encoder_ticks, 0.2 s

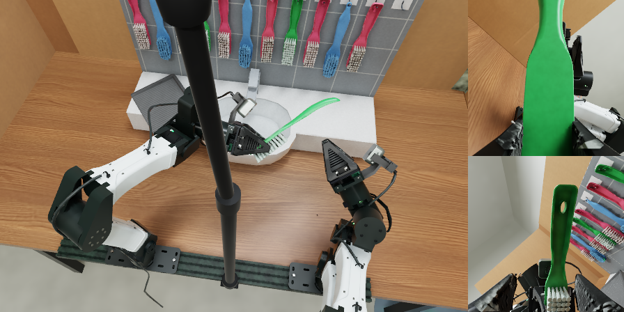R joints -14 36 7 72 -48 94, 208 -179 358, 66 59 47, 65 -12 -75, 43. L joints -28 76 51 14 72 -38, 214 -47 319, -18 -98 -6, -66 7 75, 34. Camera -210 -34 981, 51 7 -86, 13 -99 0
1883,2453,2132,2869,1503,3119,43,1730,2914,2634,2203,2862,1618,34

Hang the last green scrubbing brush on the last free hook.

1883,2453,2132,2869,1503,3119,43,1727,2920,2645,2208,2890,1586,30
